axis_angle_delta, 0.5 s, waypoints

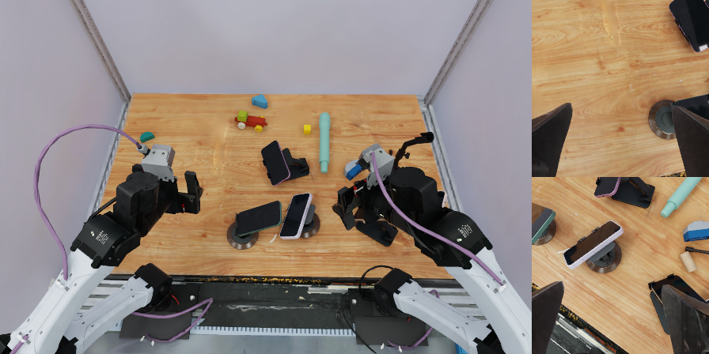R 177 -176 275, 70 49 -52, 56 -83 -2, 91. L 209 225 255, 87 -20 -46, -19 -98 8, 91. Camera -182 2 959, 51 2 -86, 2 -100 -1

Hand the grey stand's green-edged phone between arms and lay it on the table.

right position: 1.4 12.2 -2.4; rotation: -0.30 0.15 0.94 37.9
